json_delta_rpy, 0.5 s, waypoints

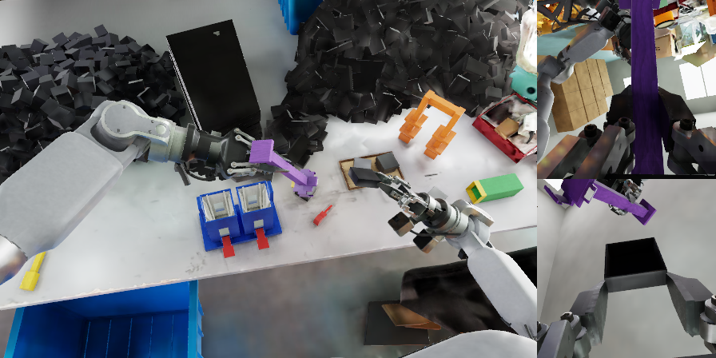R 404 -254 289, 42 73 54, -86 12 50, 49. L 458 -71 348, -32 -88 -34, 87 -42 25, 18. Camera 119 69 941, 47 -15 -87, -30 -95 0

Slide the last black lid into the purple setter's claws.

{"right": {"position": {"x": 17.4, "y": 31.3, "z": -10.5}, "rotation": {"roll": -33.2, "pitch": -18.4, "yaw": 9.4}, "grip": 0.40}, "left": {"position": {"x": -0.1, "y": 0.2, "z": -0.5}, "grip": 0.04}}
